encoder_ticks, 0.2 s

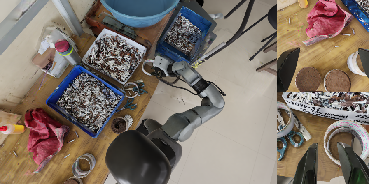R joints 22 -64 -39 -14 48 37 44, 231 -317 83, 68 29 -67, 38 -92 -1, 25. L joints 18 80 72 3 -27 60 -84, 214 365 205, 71 -34 -62, -39 -92 5, 82. Camera 92 -36 794, 16 -20 -97, -75 -66 1
2302,1321,1607,1883,2592,2474,2545,25,2248,2963,2872,2081,1738,2728,1098,82

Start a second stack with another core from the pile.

2246,1319,1673,1899,2585,2473,2514,26,2248,2963,2872,2081,1738,2728,1098,82
